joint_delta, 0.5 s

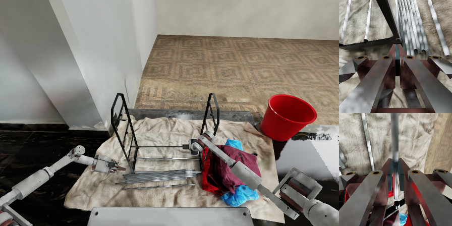R joints 136 -87 -143 -56 13 63 -45, 680 -126 158, 55 -2 -84, 84 1 55, 9. L joints -104 -69 122 -60 -72 51 105, 574 294 68, 17 -62 -77, -97 3 -23, 0. Torso joints 84. Base. Camera 113 1 1029, 71 0 -71, 0 -100 0

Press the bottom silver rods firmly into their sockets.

R500501500500500500500497 L483473500548501492524500 B500500500
